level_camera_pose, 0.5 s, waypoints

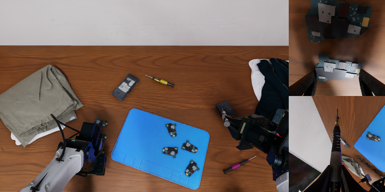R 261 624 255, -48 54 70, -21 70 -68, 15. L -186 823 145, -1 100 -1, 100 1 -3, 58. Camera 837, 0 88 48, 100 0 0
R565656314452554570479570432015 L453706286499600499600501497058

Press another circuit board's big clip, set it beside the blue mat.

R565656314452553570479570432000 L454705286499600499600501497076
